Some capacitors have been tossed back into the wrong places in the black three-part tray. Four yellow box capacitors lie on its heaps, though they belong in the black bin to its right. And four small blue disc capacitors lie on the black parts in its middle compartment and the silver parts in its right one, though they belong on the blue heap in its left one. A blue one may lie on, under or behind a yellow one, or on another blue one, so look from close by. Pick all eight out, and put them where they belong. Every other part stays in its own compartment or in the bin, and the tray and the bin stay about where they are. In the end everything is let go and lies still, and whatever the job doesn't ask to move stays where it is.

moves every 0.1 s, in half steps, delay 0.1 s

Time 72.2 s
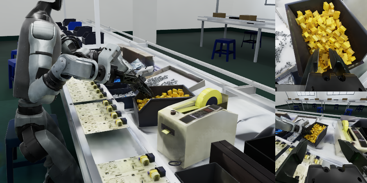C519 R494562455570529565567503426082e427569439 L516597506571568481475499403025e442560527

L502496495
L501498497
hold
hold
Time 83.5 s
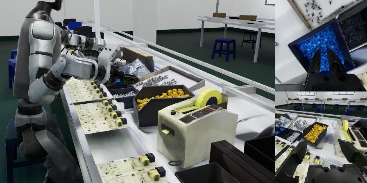C519 R494562455570529565567503426082e427569439 L469608592530595493483498402016e419549572

L475434482497500499540
L476428473497500497540
L471426473497500497540
L469426472497502497533
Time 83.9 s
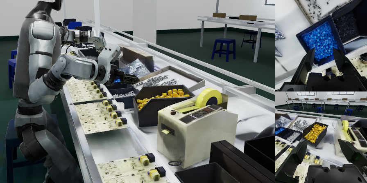C519 R494562455570529565567503426082e427569439 L463597592529596494483499401054e413545576

L482450477495502498521
L497476484494502496509
L505494491
L506494498
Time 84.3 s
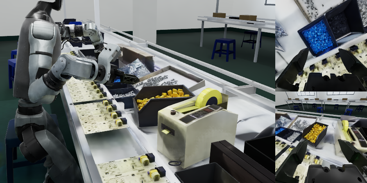C519 R494562455570529565567503426082e427569439 L460590589529596493482498402081e408540577

L506494498
L504496500
L504496500
hold
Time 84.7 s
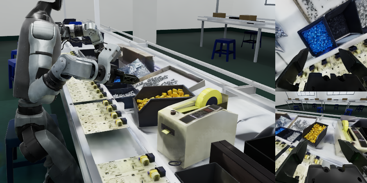C519 R494562455570529565567503426082e427569439 L460589589530595492482497402081e408540577

hold
hold
hold
hold
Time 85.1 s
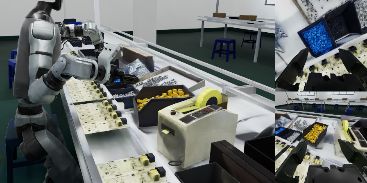C519 R494562455570529565567503426082e427569439 L460589589530595492482497402081e408540577

hold
hold
hold
hold
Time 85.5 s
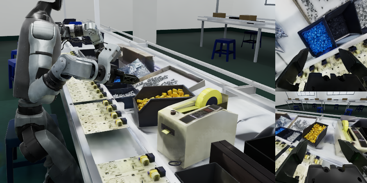C519 R494562455570529565567503426082e427569439 L460589589530595492482497402081e408540577

hold
hold
hold
hold
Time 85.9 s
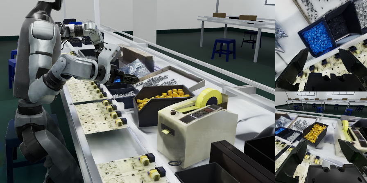C519 R494562455570529565567503426082e427569439 L460589589530595492482497402081e408540577

done
